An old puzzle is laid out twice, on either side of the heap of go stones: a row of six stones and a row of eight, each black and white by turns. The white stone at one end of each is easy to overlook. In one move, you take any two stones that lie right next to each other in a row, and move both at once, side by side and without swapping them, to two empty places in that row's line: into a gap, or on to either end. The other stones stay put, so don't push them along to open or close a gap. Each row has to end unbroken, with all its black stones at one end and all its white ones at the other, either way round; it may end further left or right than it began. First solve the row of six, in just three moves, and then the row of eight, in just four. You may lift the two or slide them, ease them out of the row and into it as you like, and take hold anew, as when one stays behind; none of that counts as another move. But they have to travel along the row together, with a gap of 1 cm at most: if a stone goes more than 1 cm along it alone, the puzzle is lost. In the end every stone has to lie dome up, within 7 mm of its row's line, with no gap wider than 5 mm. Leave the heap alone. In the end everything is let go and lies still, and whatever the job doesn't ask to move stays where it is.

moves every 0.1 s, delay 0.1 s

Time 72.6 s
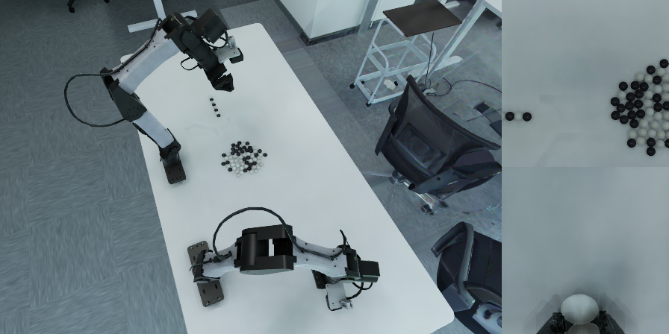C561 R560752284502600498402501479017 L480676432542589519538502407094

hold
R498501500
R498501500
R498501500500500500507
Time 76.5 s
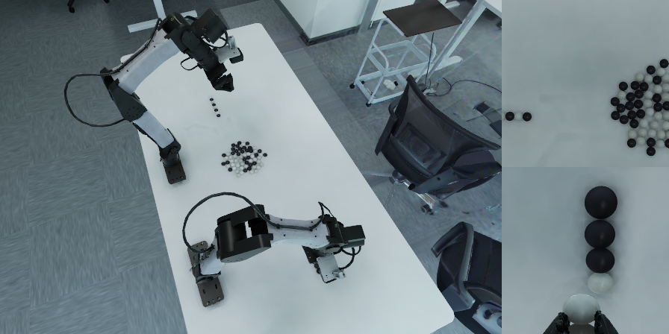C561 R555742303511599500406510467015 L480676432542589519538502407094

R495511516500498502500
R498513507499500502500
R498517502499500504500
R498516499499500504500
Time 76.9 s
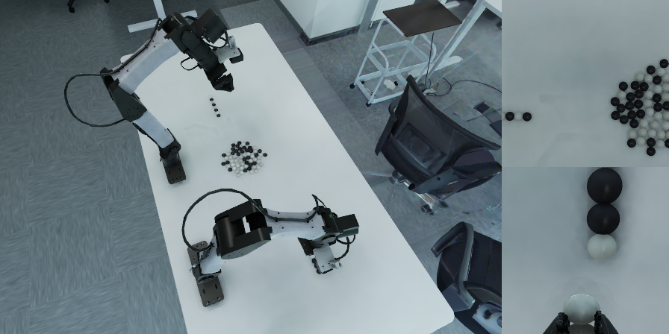C561 R552743309510599500408510463015 L480676432542589519538502407094

R499515499499500503500
R500512499
R500510499
R500510499
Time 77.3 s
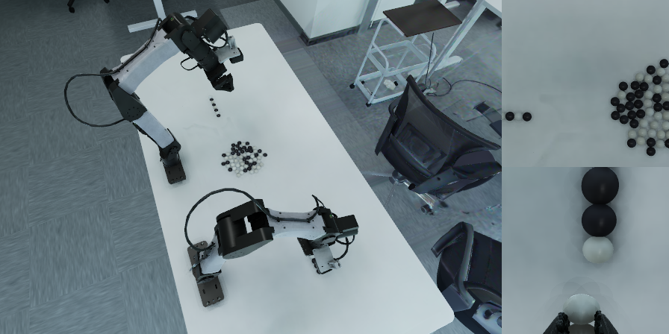C561 R552744309509600500407508463015 L480676432542589519538502407094

R500510499
R500509499
R500506499
R500503500
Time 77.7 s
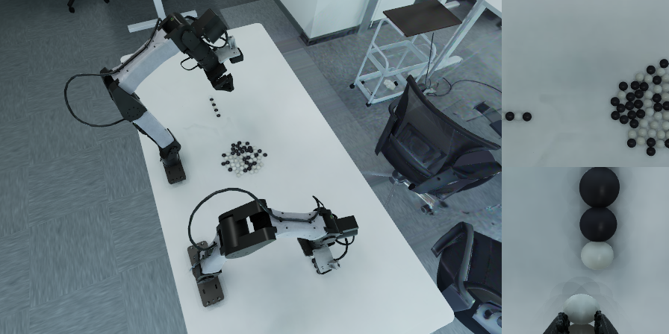C561 R552746309508600500407507463015 L480676432542589519538502407094

hold
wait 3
R498503499500500502500
R497507499499500503500
R496509499499500503500
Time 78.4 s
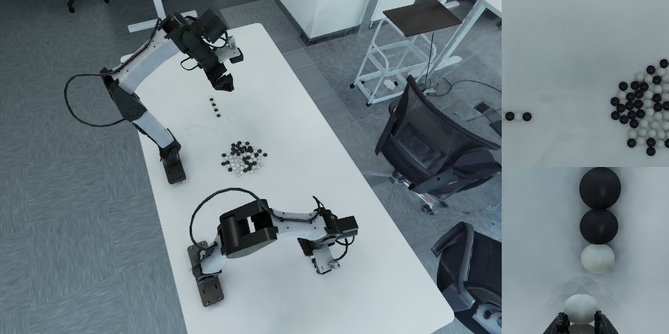C561 R552747309507600499407506463015 L480676432542589519538502407094

R496509499499500503500
R497507499499500503500
R498506500
R499504500
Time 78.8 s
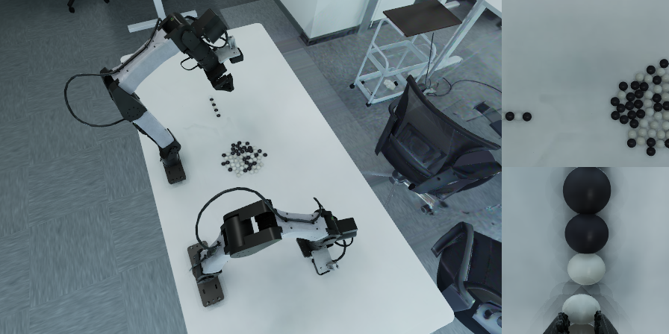C561 R551751308504600499407503463015 L480676432542589519538502407094

R499502500
hold
hold
hold
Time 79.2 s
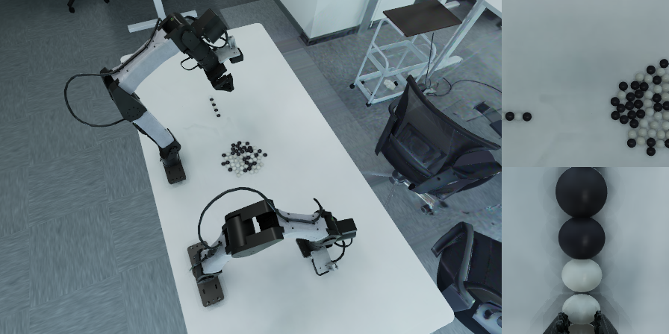C561 R550752308503600498407502463015 L480676432542589519538502407094

hold
R500499500500500501514 L498508504499496500489
R500499500500500501512 L496516509498492500489
R500499500500500501506 L492528520495482500484
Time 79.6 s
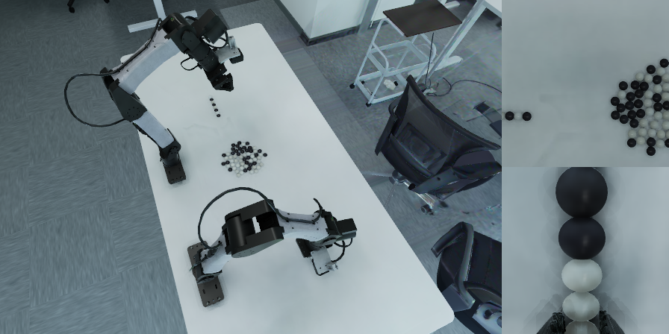C561 R550752308503600498407502463023 L479677433541589518538501408086

L489531531494473498489
R503492501500500498500 L486534542492462496484
R505485501501500496500 L485537549492455495489
R508475502502500493500 L484541556490448496484
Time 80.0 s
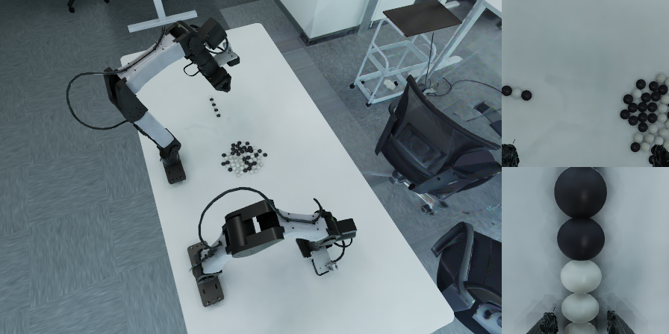C561 R550752308503600498407502463027 L474690441533592519561494421066

R511465502502500490500 L483546561489444496489
R511453499502500490540 L483552565487440497484
R509443494502500491540 L480556565486438498489
R507441487501500495540 L481555562487439498484
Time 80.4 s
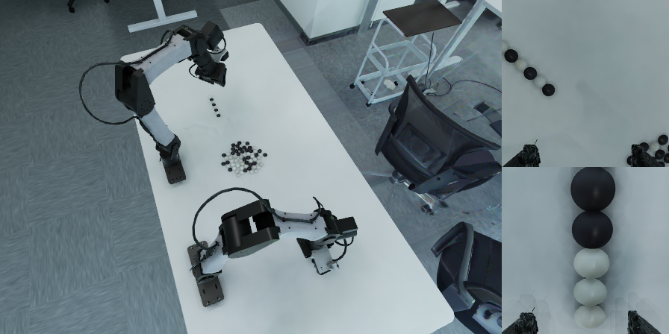C561 R552747309507600499407506463056 L467705457523595521593486466045

R502443481500500500529 L480555559488439499489
R498450477499500504518 L482551552489444499494
R494455476498499506504 L483546547491447499500
R491465480498498508500 L488537539495455499500
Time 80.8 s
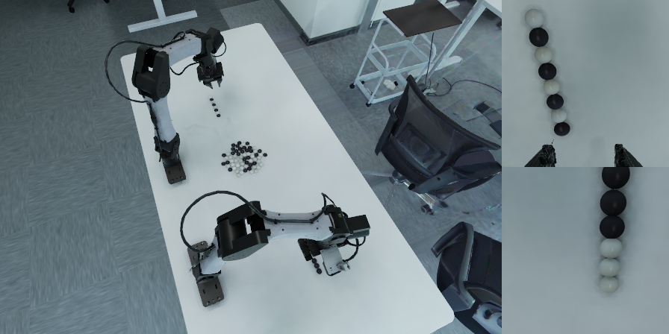C561 R556733305509600500407509465093 L461724472510599513596487524032

R490474483498498509500 L491533532497462500500
R489485487499498508500 L495528521498474500500
R489494490499499507500 L496526515500482501500
R490498493499499506500 L496516510501489501500
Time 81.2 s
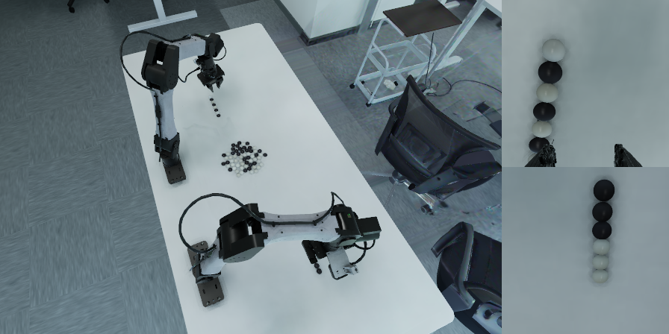C561 R556725302506600499407505464093 L460735479507599510583488554031

R493497494499499504500 L495511506501492502500
R496496495 L493510501499494503500
R497495495 L492511499498495503500
R498496495 L492511498497496504500
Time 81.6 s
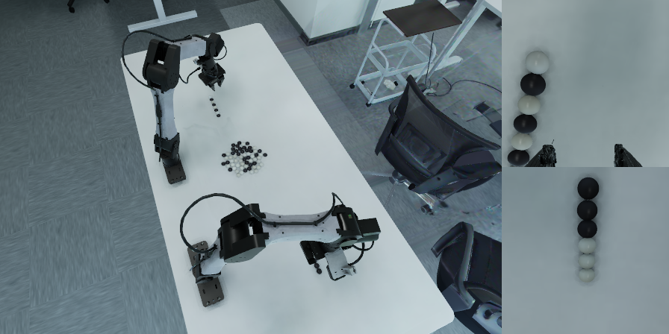C561 R554725301502600498407501464093 L461736482509599514580485558031

R499498496 L492511497497497504500
R499499498 L492510497497497503500
L493506497498498502500
L496503498
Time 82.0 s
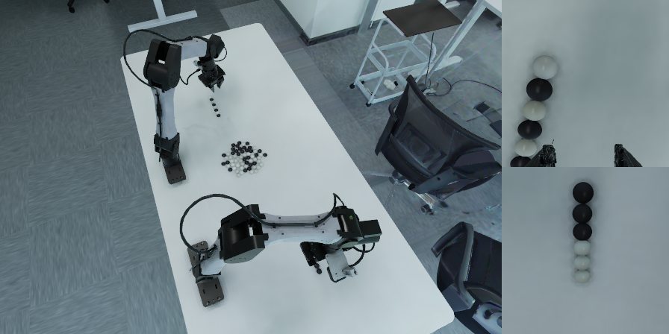C561 R554725300501600498407500463093 L459738482506599512579488560031

L498501499
hold
hold
L497509498498501501500
L493518496496501502500
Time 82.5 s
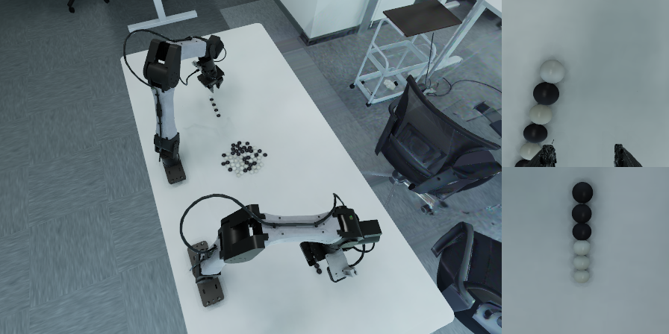C561 R554725300501600498407500463093 L458739482505599512578488561031

L490522495495501503500
L489519496495501502500
L494512499497501501500
L497508500
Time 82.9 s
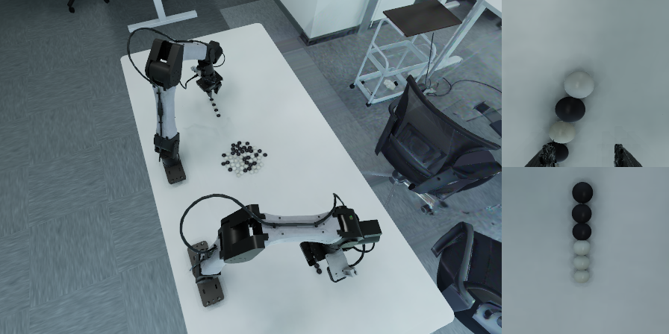C561 R554725300501600498407500463093 L455745480502600506577495563031

L500505500499503501500
L501502500500503500500
L501500501500503500500
L501498501501503500500
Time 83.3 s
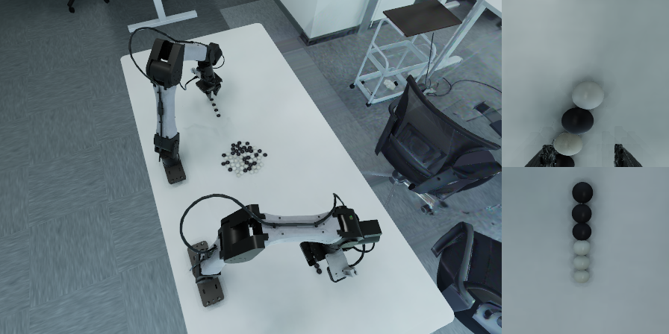C561 R554725300501600498407500463093 L455747479502600504577496564031

L501498501501503500500
L501498501501503500500
L501498501500503500500
L501498501
L501498501
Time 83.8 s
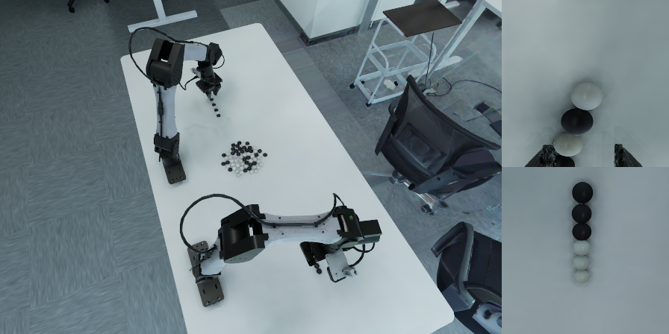C561 R554725300501600498407500463093 L455747480502600504578496563031

L501498501
L501498501
L501499501
L501498501
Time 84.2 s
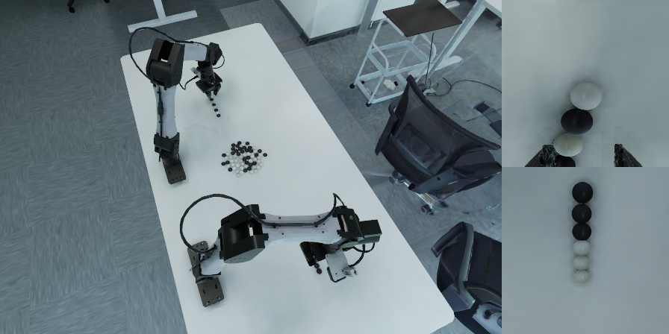C561 R554725300501600498407500463093 L455747480502600504579496562031

L501503500
L500507498498500501500
L499511497496500501500
L498514496495500502500
L499512497496500501500
L499508498
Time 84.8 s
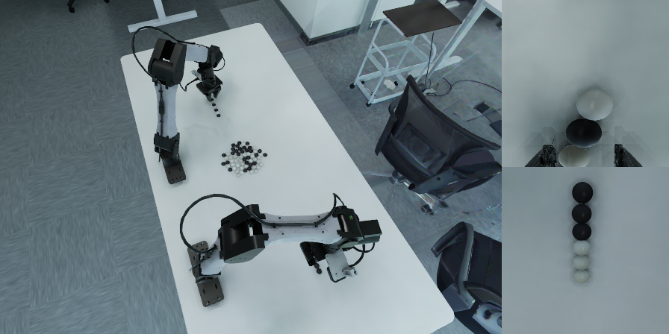C561 R554725300501600498407500463093 L454751479500600501579500562031

L499505498498500500500
L499504498
L499504499
L499503499
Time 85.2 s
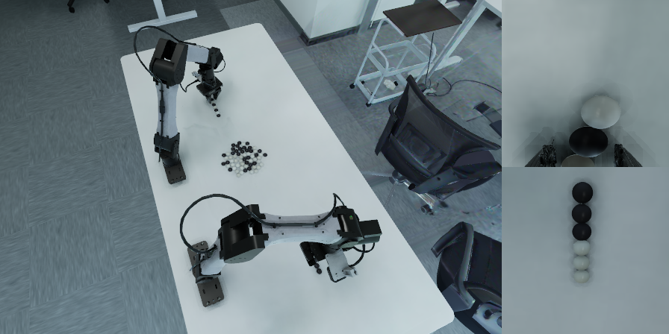C561 R554725300501600498407500463093 L454752478499600499579501561031

L499502499
L499502499
L500502499
L499502499
L500502499
L500502499
L500502499
L500502499
L500502499
L500502499
L499502499
L500501500
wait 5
L500500500501500500480
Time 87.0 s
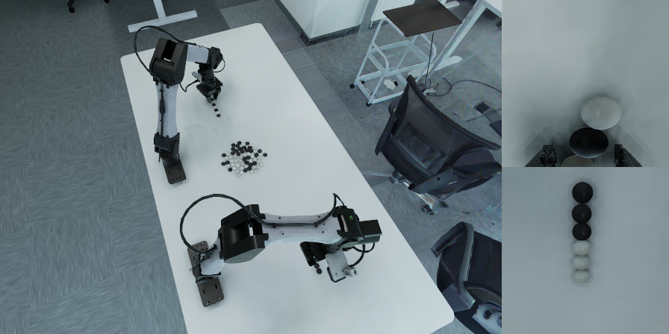C561 R554725300501600498407500463093 L454752478500600499579501561031

L500500500501500500480
L499500499500500501490
L499497499
L499497498
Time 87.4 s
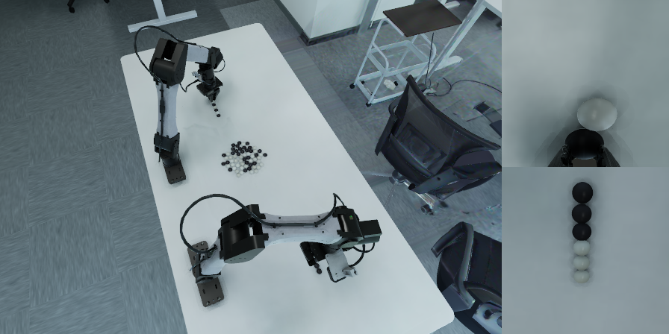C561 R554725300501600498407500463093 L454752479500600499579500561015

L499498499
L499498499500500501507
L499497499
L501491500502500500500
L502485502504500499500
L506474504507500498500
L510464505510500496500
L512457506512500496500
L512451508513499495500
L511459505511499496500
L508469503508499497500
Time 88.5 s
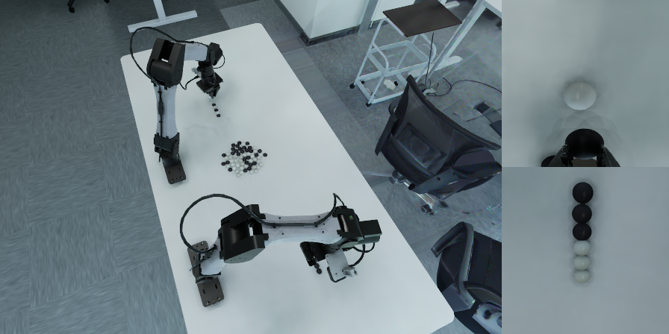C561 R554725300501600498407500463093 L456747480503600505579495561015

L505475502506499498500
L505477502506499498500
L505477502506499498500
L505477502506499498500
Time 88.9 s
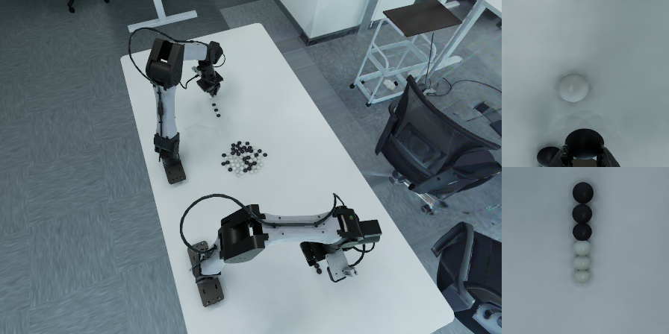C561 R554725300501600498407500463093 L456745480503600506579493561015

L504478502506499498500
L502484501504500499500
L500492501
hold
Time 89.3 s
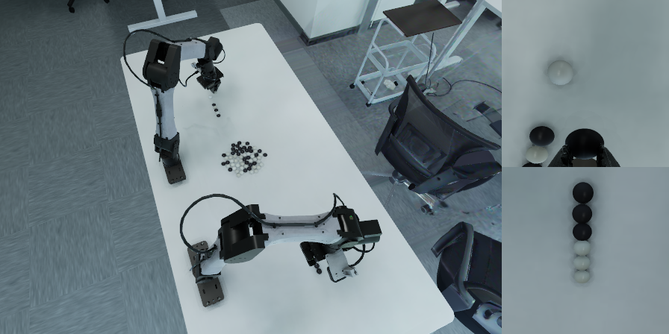C561 R554725300501600498407500463093 L458740481505599511578489561015

hold
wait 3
L503500493501501500500
L506500486501502499500
L509500475501505499500
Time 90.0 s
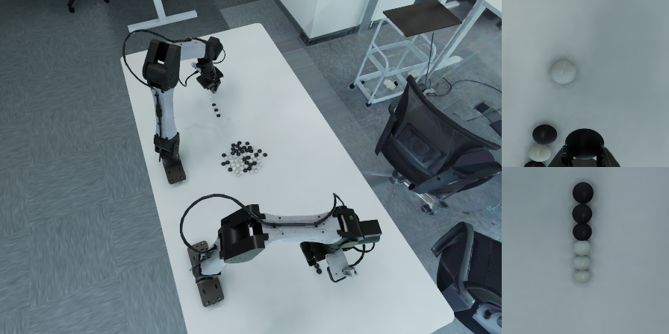C561 R554725300501600498407500463093 L458739480505599511579489561015

L509501468502507499500
L511501466503509498500
L512502466503511498500
L513502469504512498500
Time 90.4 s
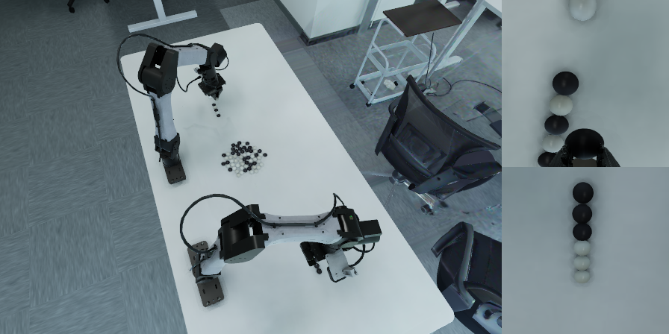C561 R554725300501600498407500463093 L461739468505599510583490554015

L513503469504513498500
L511506472503513498500
L510508474502512499500
L506515480499510501500
